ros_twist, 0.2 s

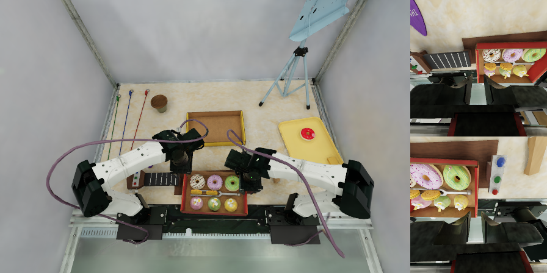R 80 -125 103, 11 0 -99, -4 -100 0, 26. L 141 127 135, 17 -1 -98, -5 -100 0, 28. Camera -162 0 960, 50 4 -87, 1 -100 -4

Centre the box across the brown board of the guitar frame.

right_twist: {linear: {x: 0.001, y: 0.000, z: 0.002}, angular: {x: 0.00, y: 0.00, z: 0.00}}
right_gripper: {position: 0.027}
left_twist: {linear: {x: -0.048, y: 0.003, z: -0.046}, angular: {x: 0.02, y: -0.02, z: -0.01}}
left_gripper: {position: 0.028}
